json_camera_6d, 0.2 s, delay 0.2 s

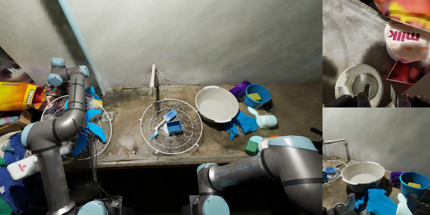R 731 130 806, -51 -44 74, 84 -46 30, 87. L -723 -66 1193, -26 71 66, -65 -63 42, 39. Camera 1058, 0 -55 -84
{"right": {"position": [0.731, 0.130, 0.806], "rotation": [-0.206, -0.772, -0.601, 0.837, -0.457, 0.300], "gripper": 0.087}, "left": {"position": [-0.723, -0.066, 1.193], "rotation": [-0.718, 0.316, -0.621, -0.646, -0.634, 0.425], "gripper": 0.039}}

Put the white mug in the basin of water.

{"right": {"position": [0.731, 0.130, 0.806], "rotation": [-0.206, -0.773, -0.600, 0.838, -0.456, 0.299], "gripper": 0.088}, "left": {"position": [-0.729, -0.054, 1.203], "rotation": [-0.716, 0.319, -0.621, -0.647, -0.635, 0.421], "gripper": 0.036}}
